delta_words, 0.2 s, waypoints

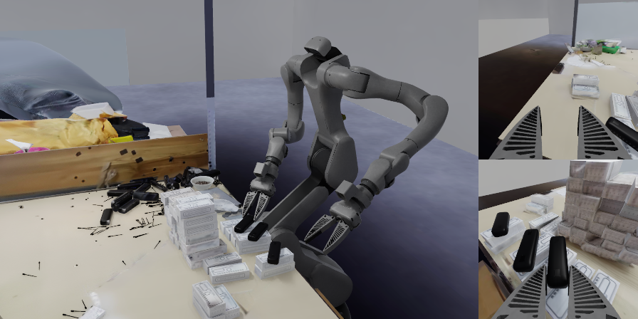R 43 829 1617, -37 63 -68, -88 0 48, 41. L 240 728 1234, -69 50 -52, -60 0 80, 69. Camera 921, 0 34 94, 100 0 0

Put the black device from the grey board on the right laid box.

R right 0 close 4 L right 0 tipaway 0 open 1
